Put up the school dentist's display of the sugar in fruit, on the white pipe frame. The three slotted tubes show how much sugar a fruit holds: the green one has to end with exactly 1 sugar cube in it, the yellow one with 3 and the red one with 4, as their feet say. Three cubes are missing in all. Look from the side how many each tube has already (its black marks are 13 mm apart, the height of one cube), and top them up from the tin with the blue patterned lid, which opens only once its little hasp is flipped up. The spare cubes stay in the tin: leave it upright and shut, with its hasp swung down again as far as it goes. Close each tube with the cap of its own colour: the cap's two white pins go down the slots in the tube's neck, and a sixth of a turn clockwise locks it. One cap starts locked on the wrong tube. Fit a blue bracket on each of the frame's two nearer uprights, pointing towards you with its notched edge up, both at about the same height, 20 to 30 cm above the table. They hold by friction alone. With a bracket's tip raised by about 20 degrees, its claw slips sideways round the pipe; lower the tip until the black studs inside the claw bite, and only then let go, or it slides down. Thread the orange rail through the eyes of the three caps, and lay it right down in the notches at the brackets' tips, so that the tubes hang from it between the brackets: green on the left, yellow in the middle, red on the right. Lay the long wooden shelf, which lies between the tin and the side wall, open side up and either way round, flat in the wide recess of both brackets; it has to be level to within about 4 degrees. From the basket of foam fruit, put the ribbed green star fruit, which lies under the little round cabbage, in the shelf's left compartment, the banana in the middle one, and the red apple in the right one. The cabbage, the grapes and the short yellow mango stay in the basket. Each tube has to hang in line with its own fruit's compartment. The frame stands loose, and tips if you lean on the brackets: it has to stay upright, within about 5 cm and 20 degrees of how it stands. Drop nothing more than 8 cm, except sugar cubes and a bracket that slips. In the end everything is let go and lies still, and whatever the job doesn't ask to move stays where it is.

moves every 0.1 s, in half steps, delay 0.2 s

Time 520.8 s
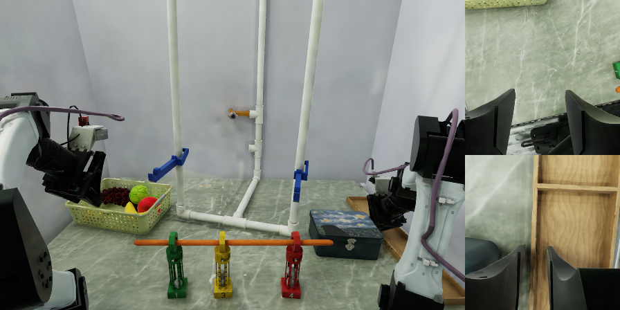C521 R616626423496574567600499507021 L420576378517574565596501473052

hold
hold
hold
R500498500500500500479
R500498500500500500479
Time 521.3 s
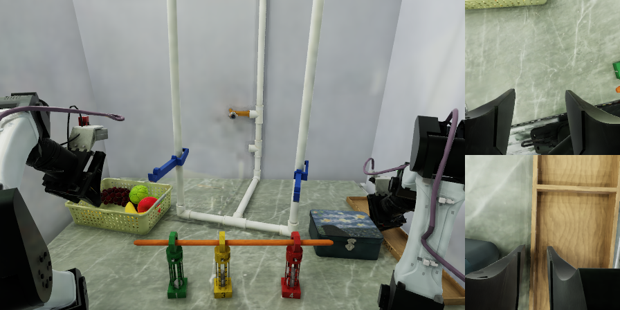C521 R616626423496574567600500507021 L420576378517574565596501473052

R500498500500500500488
hold
hold
R500498498
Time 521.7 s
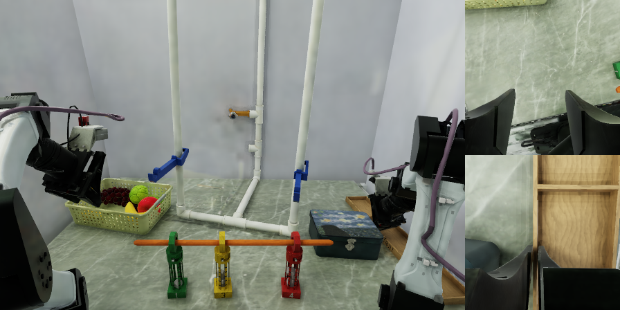C521 R616626423495574567600500507004 L420576378517574565596501473052

R498494496498500500497
R498488492496500500497
R496470492
R496450490
R498428496502500500497
R500410506508500500497
R507390516524502497497
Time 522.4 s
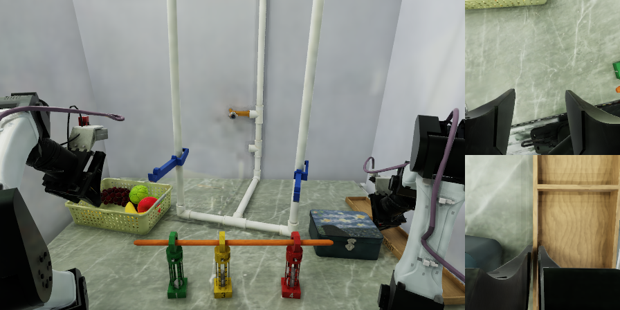C521 R615625421494576565600502507004 L420576378517574565596501473052

R513376519538504494497
R511362513544504494497
R510356506548502496497
R508358496548500496497
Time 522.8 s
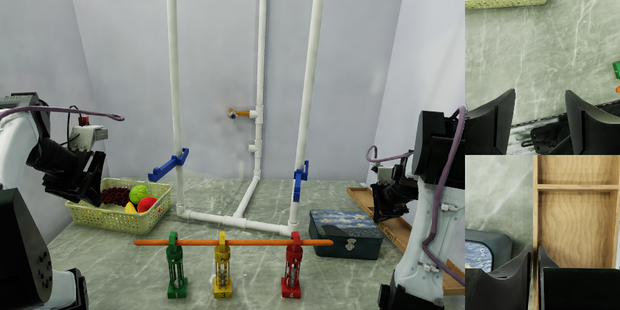C521 R615612422496570572600500506004 L420576378517574565596501473052

R504358490550498496497
R493362484550494496497
R485362481554490493497
R477372473554486493497
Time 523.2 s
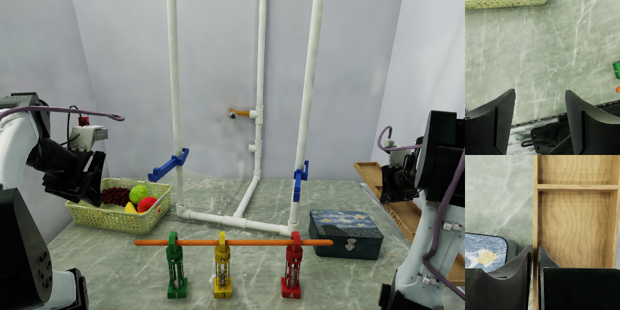C521 R616596420498557582600498504004 L420576378517574565596501473052

R470382465554482493497
R462394458552478493497
R454402452552476493497
R445410447550472494497
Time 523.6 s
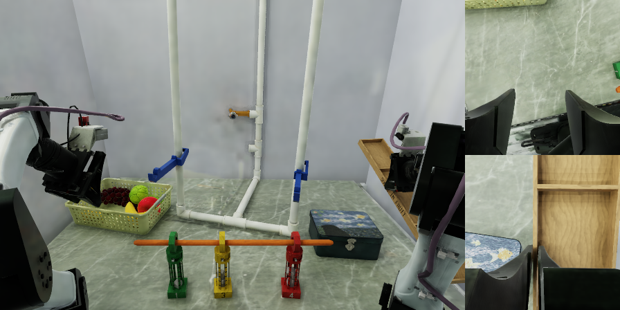C521 R612580413494536593600496508004 L420576378517574565596501473052

R439416443548470492497
R454432460538474492497
R450438458534472490497
R444446455532472492497
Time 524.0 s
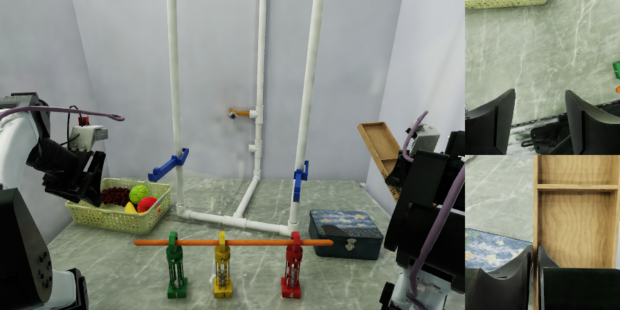C521 R605572404485517597598493516004 L420576378517574565596501473052

R452456458528476493497
R444454451528474491497
R439450449527472489497
R450460454524478491497
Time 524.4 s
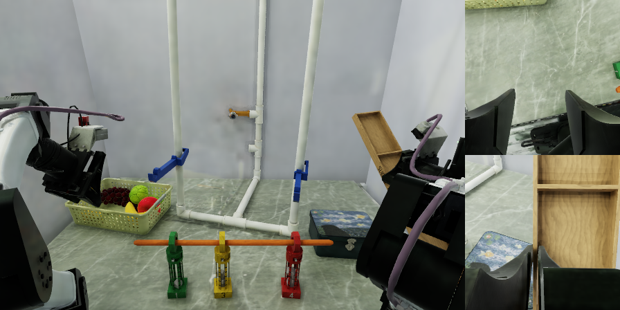C521 R598567398475506597596490526004 L420576378517574565596501473052

R440460453523476489497
R436458451521476489497
R444462457519480489497
R438462455517480487497
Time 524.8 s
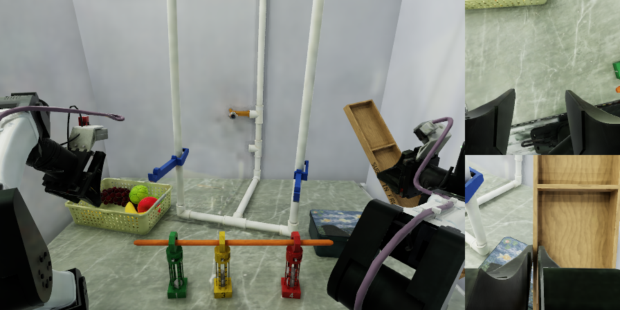C521 R590563391464497593592485535004 L420576378517574565596501473052

R432462455517480487497
R448472465512484491497
R448476470510486494497
R447476477508488496497
